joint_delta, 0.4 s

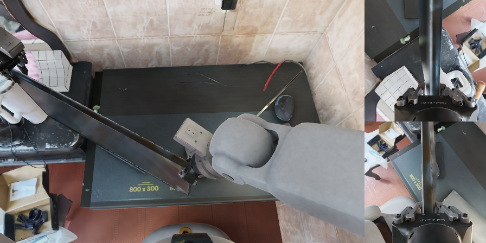R joints -73 -76 72 134 156 -34 -5, 258 5 346, 17 28 -94, 84 -55 -1, 26. L joints 108 53 -44 -70 -29 -27 69, 556 478 333, 7 18 -98, -84 54 4, 27. Camera 92 16 992, 41 -2 -91, -5 -100 0

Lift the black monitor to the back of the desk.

R498498494509497514499474 L498501500496498503502473
